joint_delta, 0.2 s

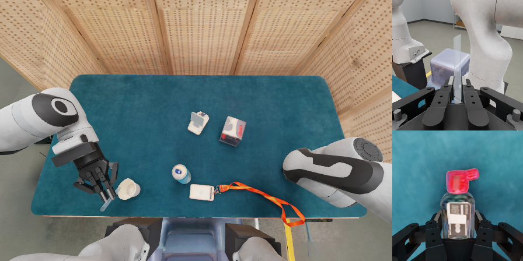R joints -16 4 -8 -162 4 165 29, 335 -401 41, 0 1 -100, -98 20 0, 44. L joints -1 -4 20 -146 -11 76 123, 178 256 225, -78 -50 -38, -55 83 5, 10. Camera 196 -7 761, 36 4 -93, 9 -100 -1

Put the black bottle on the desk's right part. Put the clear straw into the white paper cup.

R499542501523505519494460 L504504505495469496510491
